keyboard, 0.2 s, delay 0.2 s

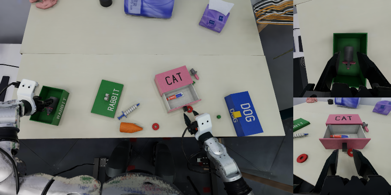R 197 639 111, -29 51 81, 94 0 34, 34. L -381 625 164, 8 87 48, 98 1 -19, 42. Camera 691, 3 96 27, 100 -3 0

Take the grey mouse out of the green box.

R> a2 f3 w4 x1 L> d1 f8 w1
